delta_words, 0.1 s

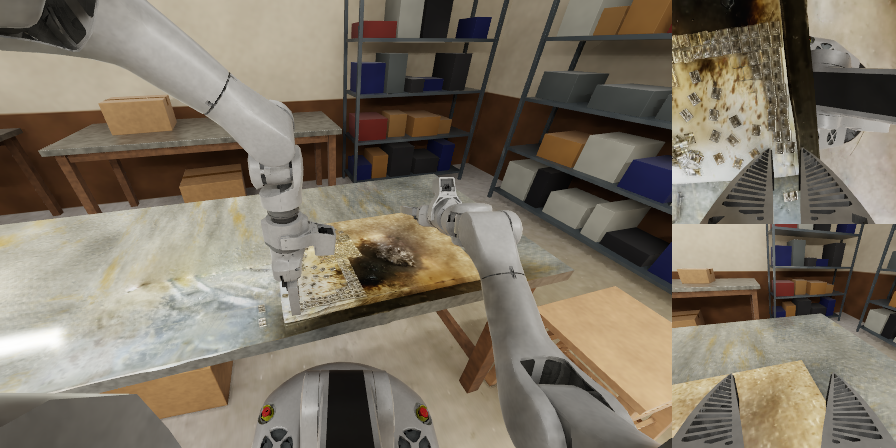R 275 436 753, 2 42 91, 100 -2 -2, 119. L -95 503 430, 0 100 -1, 16 -1 -99, 35. Base. Camera 547, 0 55 84, 100 0 0

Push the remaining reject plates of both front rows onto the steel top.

R right 0 close 1 L down 1 tipaway 0 close 1 B500500500
